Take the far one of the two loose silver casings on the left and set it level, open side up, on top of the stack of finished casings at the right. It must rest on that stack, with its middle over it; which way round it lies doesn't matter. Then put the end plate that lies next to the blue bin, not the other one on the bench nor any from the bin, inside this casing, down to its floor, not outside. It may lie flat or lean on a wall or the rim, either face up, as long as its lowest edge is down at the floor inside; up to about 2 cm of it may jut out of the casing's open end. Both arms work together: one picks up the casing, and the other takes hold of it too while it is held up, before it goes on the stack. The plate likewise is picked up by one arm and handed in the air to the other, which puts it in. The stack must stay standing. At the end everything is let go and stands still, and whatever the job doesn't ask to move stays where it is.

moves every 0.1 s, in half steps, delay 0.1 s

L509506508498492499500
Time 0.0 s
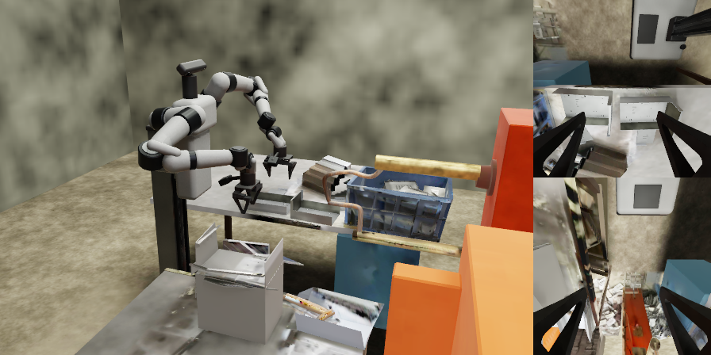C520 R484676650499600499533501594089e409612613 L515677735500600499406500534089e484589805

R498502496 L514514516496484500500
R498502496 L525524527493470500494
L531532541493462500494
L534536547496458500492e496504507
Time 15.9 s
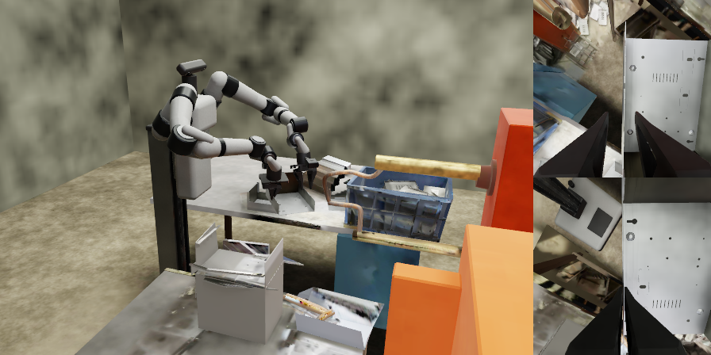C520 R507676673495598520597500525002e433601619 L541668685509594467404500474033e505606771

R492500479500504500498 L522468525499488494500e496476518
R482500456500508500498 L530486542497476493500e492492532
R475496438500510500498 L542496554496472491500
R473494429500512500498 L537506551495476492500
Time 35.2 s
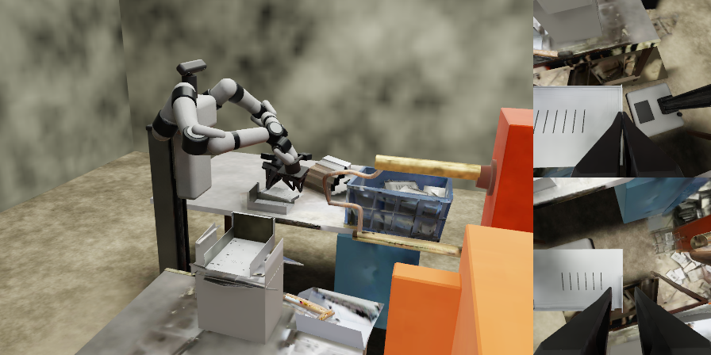C520 R531664664520594528582499443027e443602623 L502670684461573444418500557002e493615795

R497518501
R499514502
R502510501500500500500
R499512502
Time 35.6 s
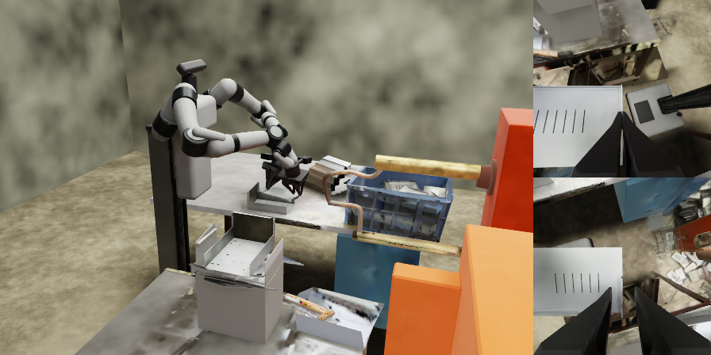C520 R531667664520594528582500443027e443604623 L502670684461573444418500557002e493615795

R497512501
R497512501
R500510500
R500506500
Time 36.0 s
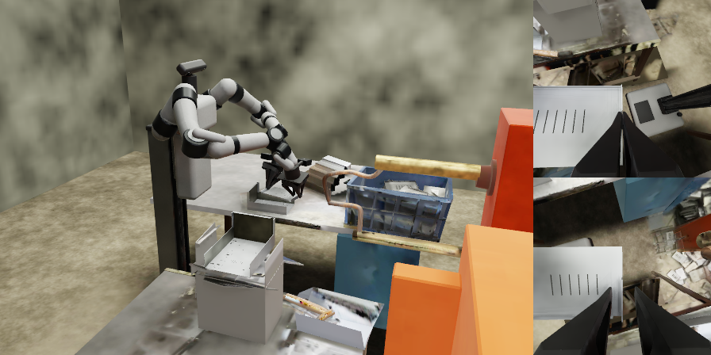C520 R531669664520594528582500442027e443605623 L502670684461573444418500557002e493615795

hold
R499502502500500500473
R499502502500500500473
R498500503500500500486
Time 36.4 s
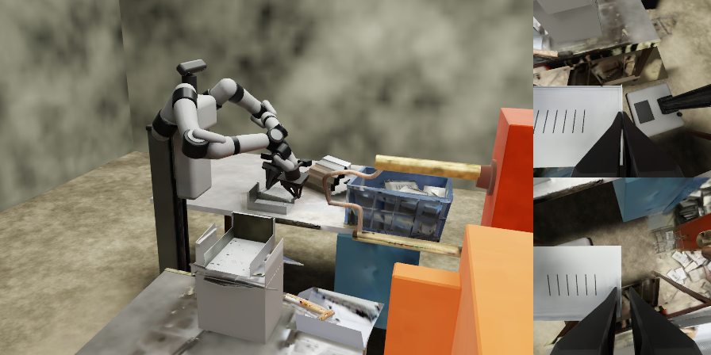C520 R531670664520594528582500442008e443605623 L502670684461573444418501557002e493615795

hold
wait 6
L500500500500500500528
L500500500500500500528
L502500501500500500521
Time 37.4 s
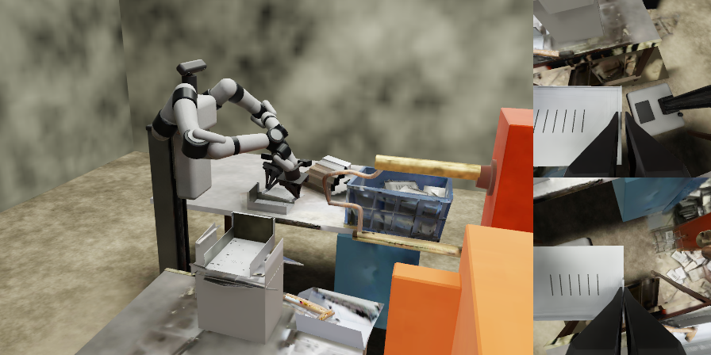C520 R531670664520594527581499442002e443605623 L502670684462573444418501557017e493615795

hold
hold
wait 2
L500482500
L500466500
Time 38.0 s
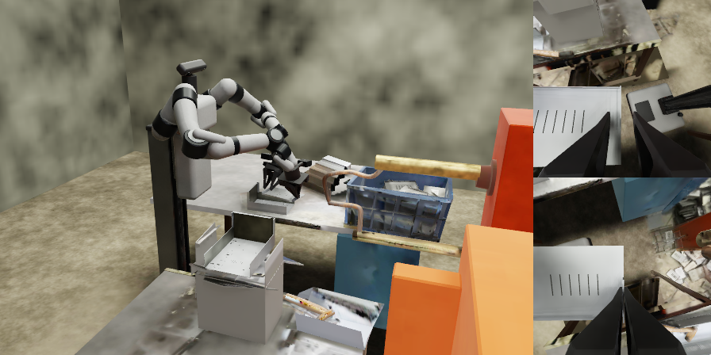C520 R531670664520594527581499442002e443605623 L502670684461573444418500557028e493614796

L510450518
L516442536
L515464533
R492500479500506500499 L515476540e485444524
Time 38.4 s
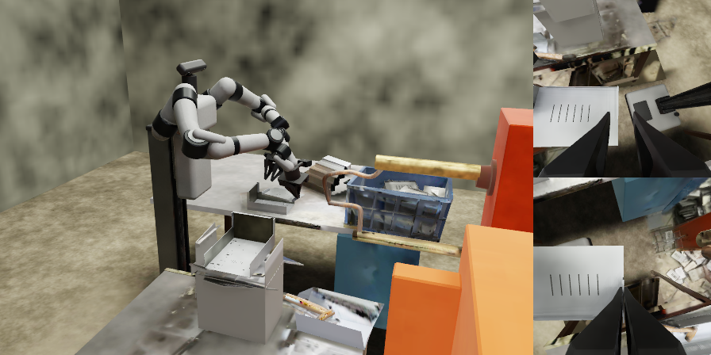C520 R531670664520594527581499442002e443605623 L503661688461573444418500557028e492608799

R481500458500514500499 L519474554e478434531
R483502463502512501499 L524482545
R479494454500516500499 L520494529
R474484447500520500499 L507492519
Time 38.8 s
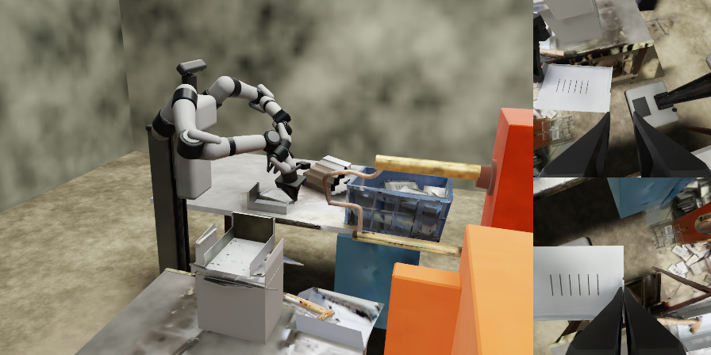C520 R528670658522594526577500436002e439605620 L505656695461573444418501557028e488599803

R471480440498520499499 L510492522
R472470436497524501499 L509496515
R471458447499526502499 L504500505e498480499
R477450450500524500499 Le500480496
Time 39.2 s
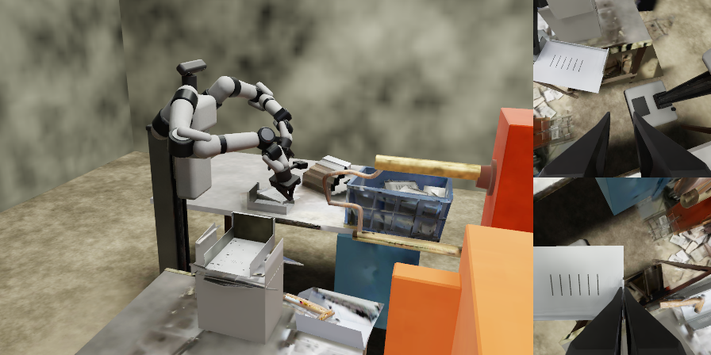C520 R523665648525594523567501426002e432602617 L506655698460573444418500558028e487597805

R479448450498524499499 L506498501
R475450449497524501499 L507496500
R474450451500522500498 L506498499
R484470469500514500498
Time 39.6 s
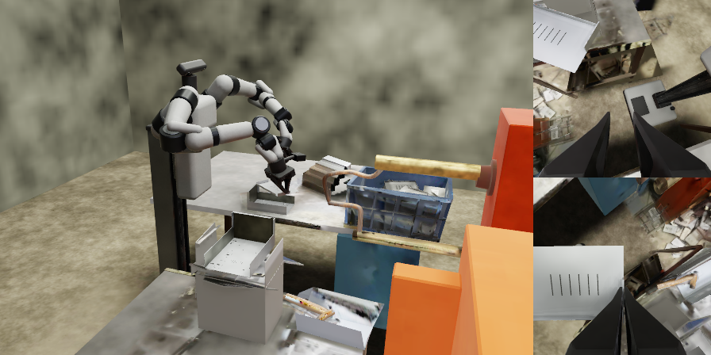C520 R518653637529594519552500415002e426598615 L506655698460573444419500558028e487594804

R480478460499516502498
R473476453501520503498
R472464438498524499498 Le500486496
R482476453496516500498e476462501 Le500484496
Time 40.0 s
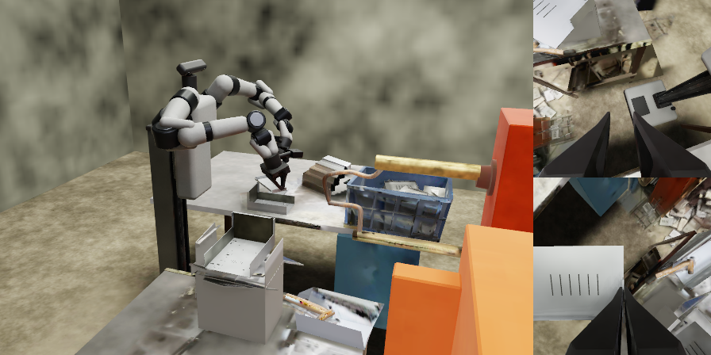C520 R515648630531594516543501410002e422594614 L506655698461573444418500558028e487594804

R477490458499514502498e475460503
R473488445500516500498
R471474421495522497498
R480486445496514500498
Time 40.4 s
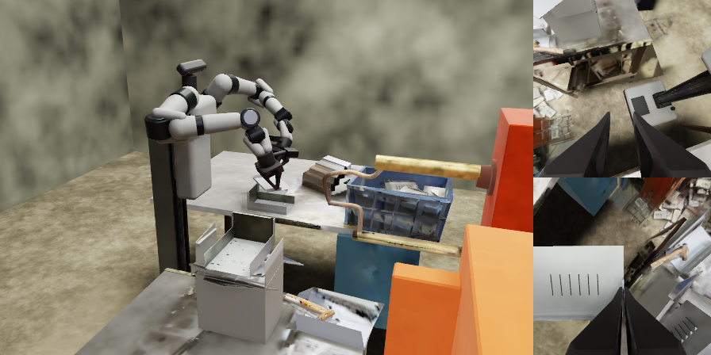C520 R509644619533594511532500405002e416587614 L507655698461573444418500558028e487593804

R479498454500512500498
R475502445502514501498
R464502426502520501498
R476498452500514500498
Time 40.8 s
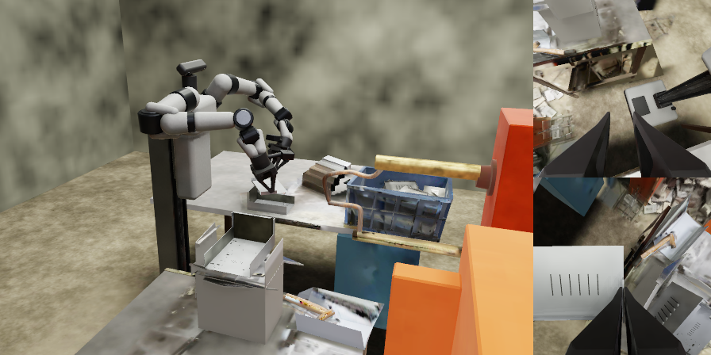C520 R505644610533594508524500403002e411584615 L507655698461573444418500558028e487592804

R477498458500512500498 Le500486496
R474498444500514500498 Le500486496
R469500429500518500498
R476498452500514500498
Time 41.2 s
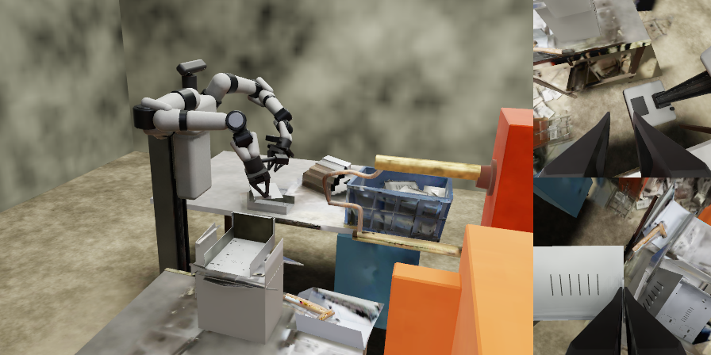C520 R500644600534594504515499401002e408581615 L506655698460573444418500558028e487591803

R479498461501512498498 L497504501
R476498448501514498498 L497504501
R465500431500518500498
R474500454501512503498
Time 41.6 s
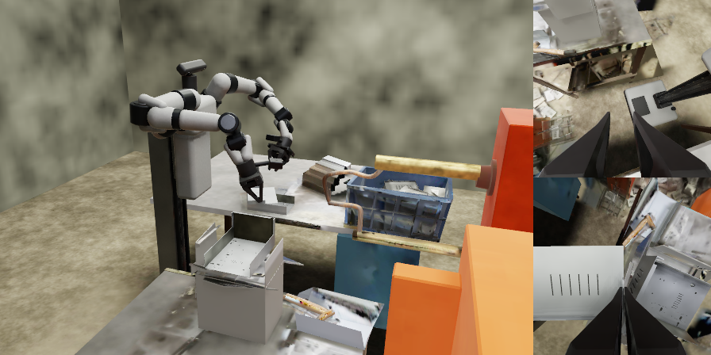C520 R495644587534594500503499400002e405578616 L506655698461573444418500558028e487591803

R479498459502512501498
R474498444500516500498
R468502431500518500498
R478500456500512500498
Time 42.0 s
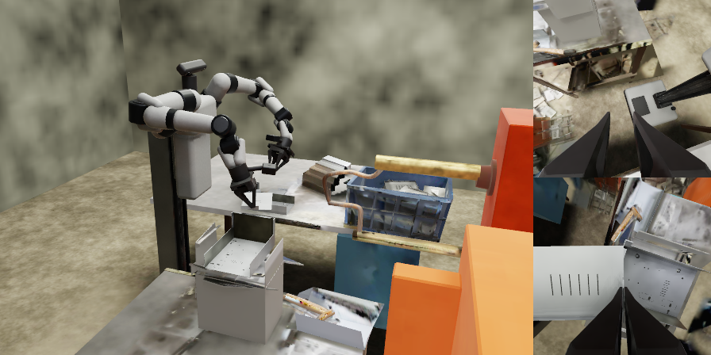C520 R491644579534594498495500400002e404578616 L507655698461573444418500558028e487591803

R481496458500510500498
R474496444500514500498 Le499490497
R465498427500518500498 Le499488497
R478502456500512500498
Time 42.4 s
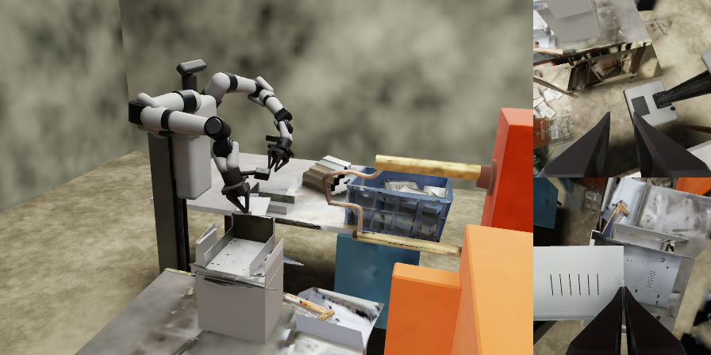C520 R486644569533594495485500401002e404578616 L506656698460573444418500558028e487590803

R480502460500510500498
R476500448500514500498
R467500428498520499498
R479502459500512500498
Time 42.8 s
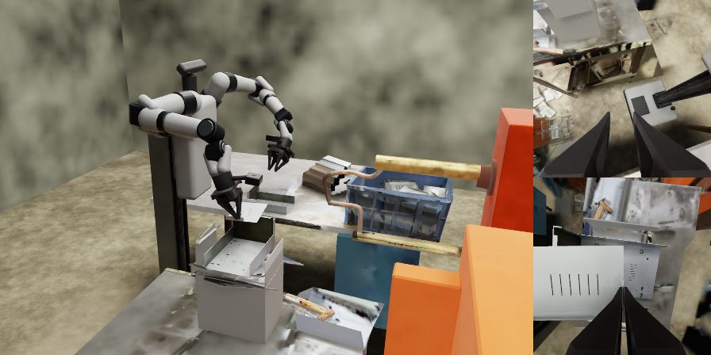C520 R479643555532594489473498404002e405580616 L506655698461573444418500558028e487589803

R485518467503510499498
R481528455503516499498
R479528459502516501498
R484540476502506501498
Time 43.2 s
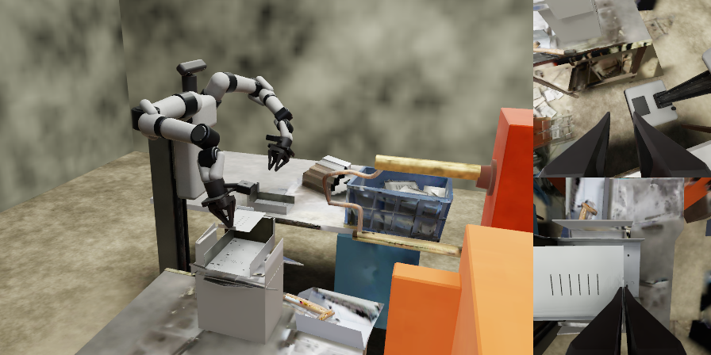C520 R474647546531594487463499407002e407583614 L507655698461573444418500558028e487589802

R496550483
R499564490
R493570496
R502544501
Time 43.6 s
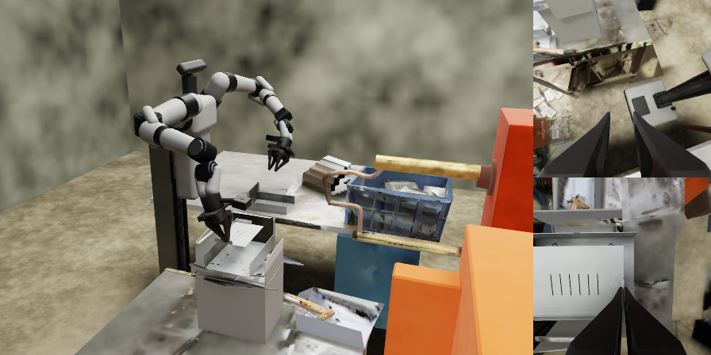C520 R474656545532594487465499406002e408587614 L507655698461573444418500558028e487589802

R500536500
R501534498
R501534498
R499532502
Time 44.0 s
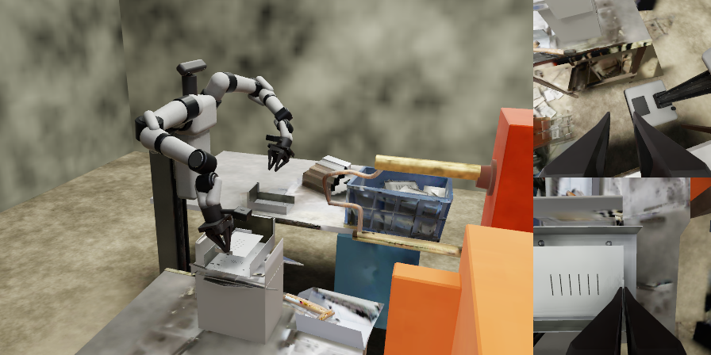C520 R474663545532594488465500406002e409591613 L507655698461573444418500558028e487589802

R500526500
R501520498
R501516498
R501514498
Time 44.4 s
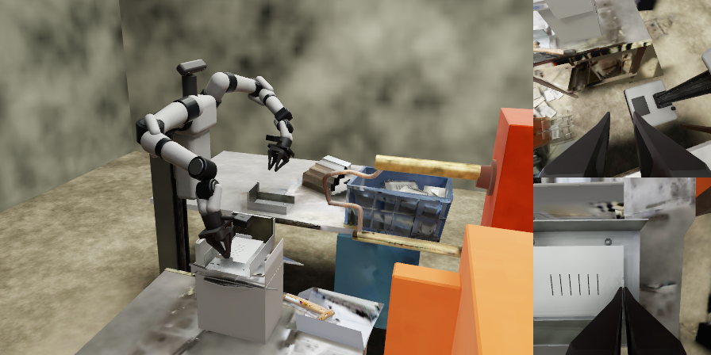C520 R474668545532594488465500406002e410593613 L507655698461573444418500558028e487589802

R499512497
R499514497
R499512497
R497512498
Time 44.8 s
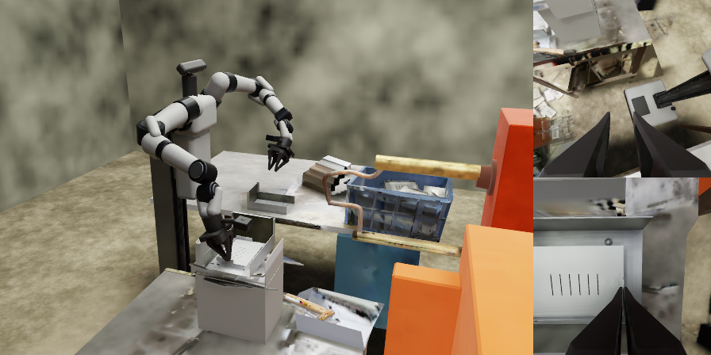C520 R475670545532594489465501406002e410594613 L507655698461573444418500558028e487589802

R498508496
R499504497
hold
hold
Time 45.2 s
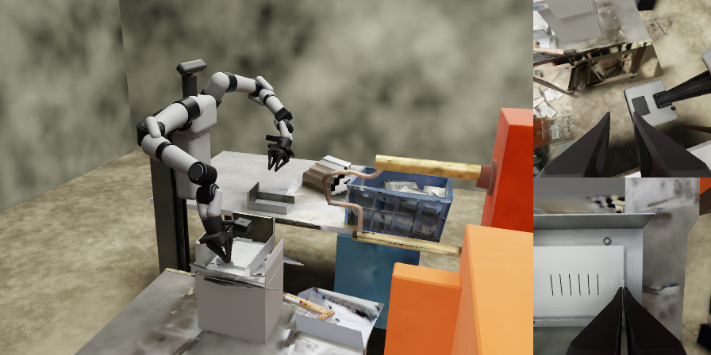C520 R474671545532594488465500406002e410595613 L507655698461573444418500558028e487589802

hold
R499506497
R499512497
R498510499499500502523
R498506499499500502523
R498502499499500502517
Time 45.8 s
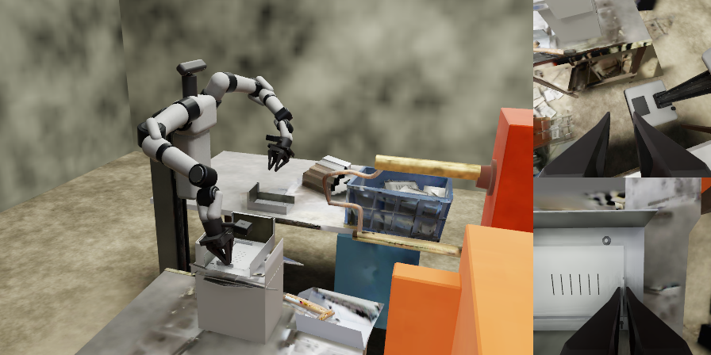C520 R474673545532594488465500407022e410596613 L507655698461573444418500558028e487589802

hold
hold
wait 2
R496482500
R494464501
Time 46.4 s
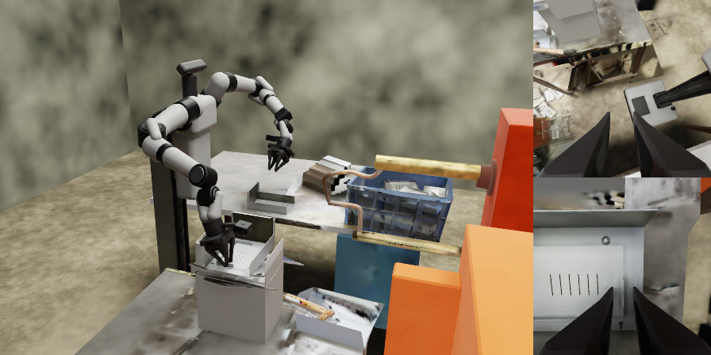C520 R474673545531594488464500407023e410594613 L507655698461573444418500558028e487589802

R494434501
R496408502
R493402503
R495408504
